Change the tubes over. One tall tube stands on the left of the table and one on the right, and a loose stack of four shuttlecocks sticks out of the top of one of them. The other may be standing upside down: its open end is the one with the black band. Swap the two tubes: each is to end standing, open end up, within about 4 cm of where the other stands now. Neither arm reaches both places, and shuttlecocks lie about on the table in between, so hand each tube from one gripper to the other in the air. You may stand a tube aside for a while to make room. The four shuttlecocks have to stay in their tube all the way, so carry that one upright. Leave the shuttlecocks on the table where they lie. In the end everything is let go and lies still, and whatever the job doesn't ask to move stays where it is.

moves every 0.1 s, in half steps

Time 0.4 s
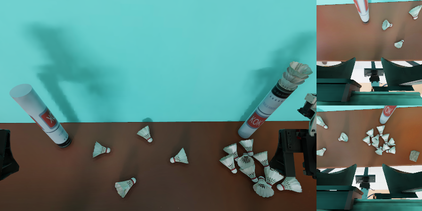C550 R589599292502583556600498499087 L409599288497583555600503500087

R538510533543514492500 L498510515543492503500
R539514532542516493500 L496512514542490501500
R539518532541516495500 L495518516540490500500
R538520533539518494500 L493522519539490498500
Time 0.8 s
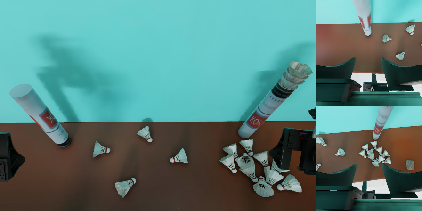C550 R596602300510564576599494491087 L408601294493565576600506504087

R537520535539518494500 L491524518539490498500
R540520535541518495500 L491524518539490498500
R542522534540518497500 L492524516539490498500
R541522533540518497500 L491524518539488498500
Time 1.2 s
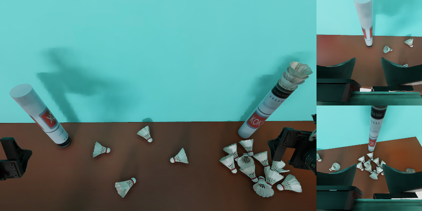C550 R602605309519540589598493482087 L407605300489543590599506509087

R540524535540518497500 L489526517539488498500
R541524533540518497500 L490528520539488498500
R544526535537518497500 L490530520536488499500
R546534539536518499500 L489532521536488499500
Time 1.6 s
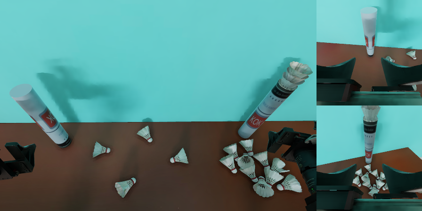C550 R608606317527512596596494474087 L404607305484517597599505516087

R542546546531516500500 L492536531534492498500
R537550547522512502500 L494544539528494497500
R525540535511510505500 L498550529512496496500
R516530531504504505500 L502544527502498494500
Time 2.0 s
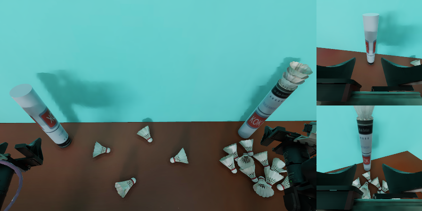C550 R613613325531500595595497469087 L403612312481501598598503519087

R510514530 L505524527
R506508532502498504500 L503516528502502497500
R503496533 L503510525
R503476533509496501500 L505500522
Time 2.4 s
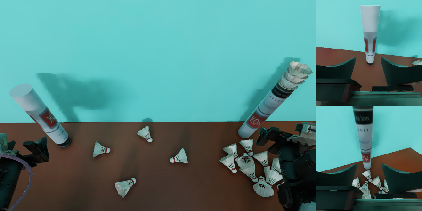C550 R614620328532504595595498469087 L403617315482502598598502518087

R503464528510496499500 L505492518
R501466529509496501500 L505484518504502498500
R495470530509494501500 L504480519506502499500
R495476530506494502500 L505478522507504497500
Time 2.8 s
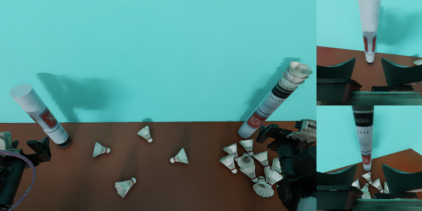C550 R614620331531503595595498469087 L403620317482504598598502518087

R495478530504494500500 L507478523507504497500
R497472527506494502500 L506474520507504497500
R496472521506494502500 L507468516508502498500
R495474518507494500500 L507468511508502498500
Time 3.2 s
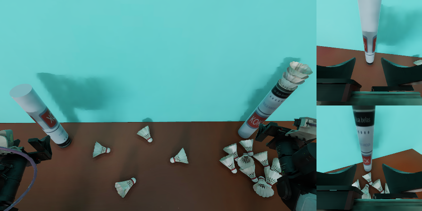C550 R614620332530504595595498470087 L403620318482505598598502518087

R497472517507496500500 L507470511508502498500
R498472515507496500500 L505472510507502500500
R498470515507496500500 L505472510507502500500
R498470515507496500500 L505472510507502500500
R498470515507496500500 L505472510507502500500
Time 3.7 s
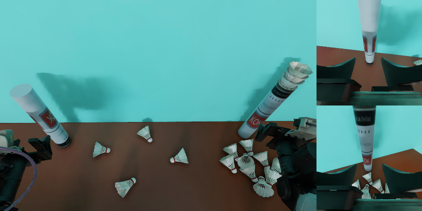C550 R614621333530504595596498470087 L403620319482505598598502518087

R498470515507498500500 L505472510507502500500
R498470515507498500500 L505478508506502499500
R498478511506498502500 L504488505
R497484508 L503494502
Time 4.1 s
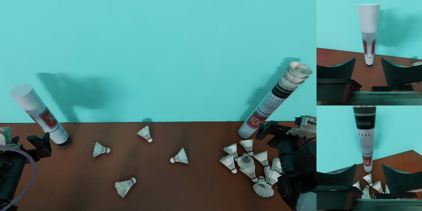C550 R614619333530503596596499471087 L403617320483502598598501517087

R497484508 L503496502
R497484508 L503496502
R497484508 L502496501
R497484508 L502496501
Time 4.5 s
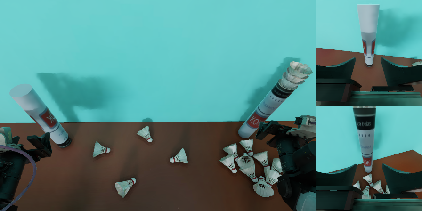C550 R614618334529502596596499471087 L404617320483502598598501517087

R497486508 L502496501
R498492506 L502496501
R498498503 L502494501
L502496501
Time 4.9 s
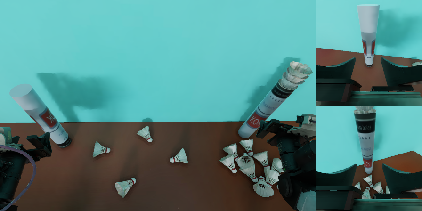C550 R614617334529501596596500471087 L404617320483502598599501517087

hold
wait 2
R500500514 L500498512
R505498527 L498498525
R510500549 L492500550
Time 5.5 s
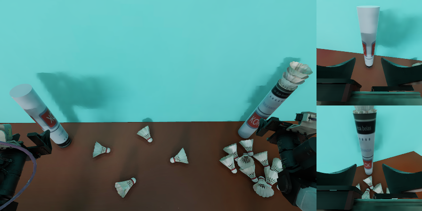C550 R615617337529501596596500471087 L403617322483502598599501517087

R512500567 L491502567
R513502577 L490502576
R511504576 L490502576
R508502569 L490498569
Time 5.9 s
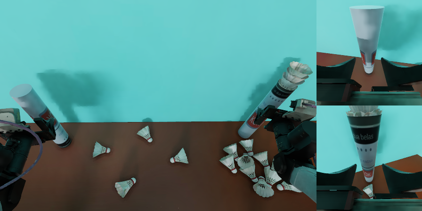C550 R618617350528501596596500472087 L401617335483503599599501517087

R508502562 L489498562
R507500549 L492500550
R507502542 L495504542
R503502528 L496506528
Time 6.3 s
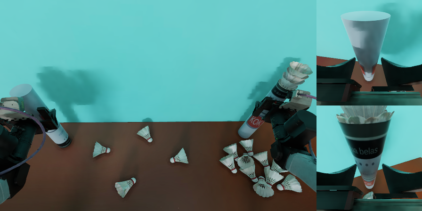C550 R620617359528501596596500472087 L400616344483501599599501517087

R500504519 L497508519
R498506511498502499460 L499508509498500499460
R497506505498502499460 L500510504498500499460
R498506503498502499475 L499510502498500499474
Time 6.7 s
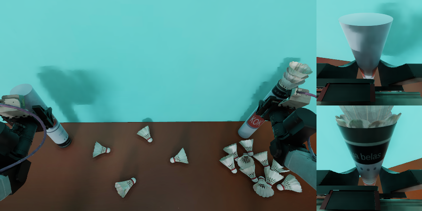C550 R620616360528500596596500472056 L400616345483501599599501517057

R499506502498502499489 L499510502497500501487
R499506502498502499489 L499510502497500501488
R499506502498502499489 L499510502497500501488
R497500501 L500498500
R497494498 L500486496
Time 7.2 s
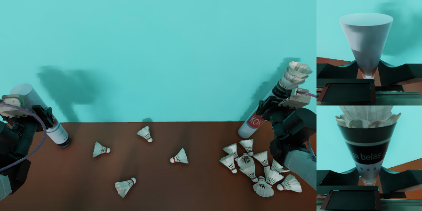C550 R620616360528501596596500472056 L400616346483502599599501517057

R494472494 L502460489
R495452490 L503432483
R495424485 L507406481
R495396482 L510380488511502502490
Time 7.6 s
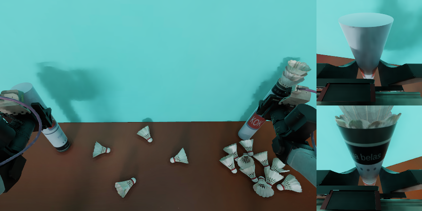C550 R619616360527508596596500472056 L400614344484511598599500516057

R495368485509502496490 L530374498517506503490
R494342487518502495490 L547380504521510504490
R496352488521502492490 L539410501518508502490
R492350486521502492490 L547440504513510501490
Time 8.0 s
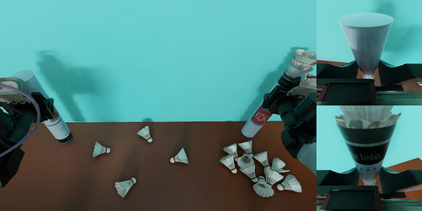C550 R619606360527509596596500473056 L407604346489507599599500511057

R492358483518500495490 L554452508511510502490
R476362478515494495490 L573456515511514502490
R459356472518490495490 L579462521511516502490
R434372463520480494490 L574478525507514500490
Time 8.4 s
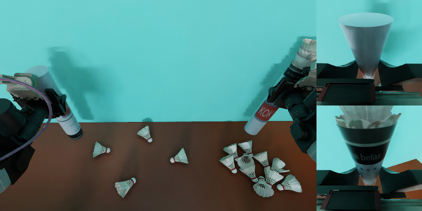C550 R617596359526510596597500474056 L420601349498504600600500502057

R414390460522472495490 L570490528504514500490
R405418456517468496490 L570492528504514500490
R401452454511466498490 L570488528507514500490
R400474456506466499490 L559504523507512500490
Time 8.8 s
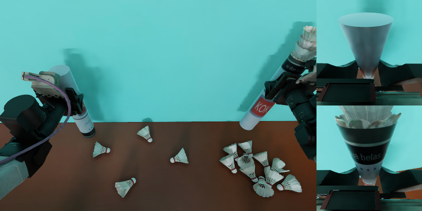C550 R604586355511504599599500489056 L432603353507505600600500493057

R402480457506466499490 L545522519507510500490
R401476454506466499490 L524542510504504500490
R403470451508466498490 L511560502
R403468451508464498490 L503574495
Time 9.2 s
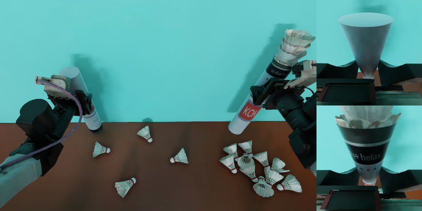C550 R589587351494505600600501506056 L437607356510500599599500490057

R403472451508464498490 L499580494
R403476451507464500490 L497568493
R403478451507466500490 L496556491
R404478449507466500490 L496540491
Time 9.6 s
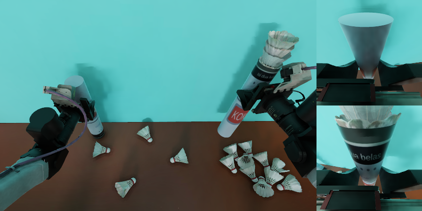C550 R575586346477505597597501523056 L437615356510501599599500490057

R405478447507466500490 L498532492
R407478449507466500490 L497528493497500501531
R408478447507466500490 L498528492497500501531
R408480447507466500490 L496530491494500501521
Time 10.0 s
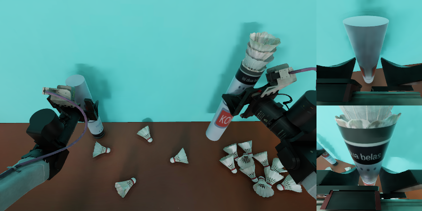C550 R560586341460504592592501539056 L437615356510498599599500490086

R410482448507466500490 L496534491493500500500
R410482448507466500490 L497532479492500502500
R413484447507466500490 L495528466492500502500
R413482447507466500490 L492516441493500500500
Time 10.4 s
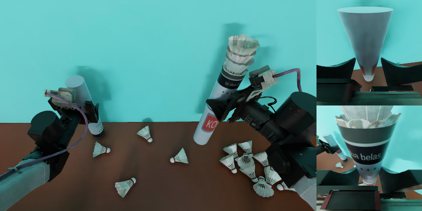C550 R548586337447504585585502553056 L437617356510501599599500490086

R414482446507466500490 L489488420
R414480446507468500490 L489460408
R414480446506468502490 L489452405
R414480448506468502490 L493466406502504501500
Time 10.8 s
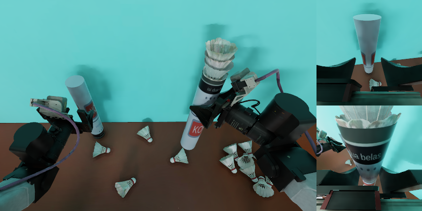C550 R531586331432504573573502568056 L436613342511501599599500489086

R417480452506466502490 L498482406499510502500
R417480455506466502490 L508488408497520501500
R417480459506466502490 L515488408497528501500
R416478461508468503490 L526488410500538500500
